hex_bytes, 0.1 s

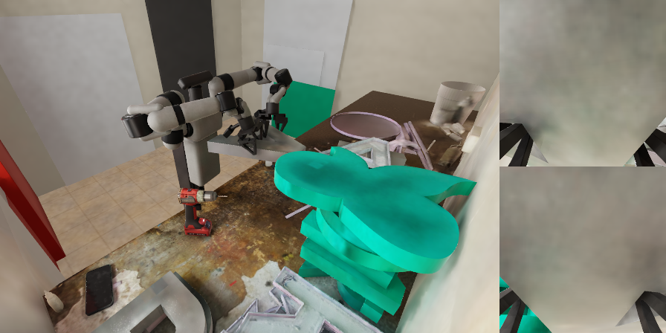R 29 483 853, 38 92 -3, 27 -8 96, 89. L 98 486 958, 0 92 -39, 82 22 53, 78. Camera 804, 0 56 83, 100 0 0

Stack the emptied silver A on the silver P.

80080080080080080007F80080080080080080094C
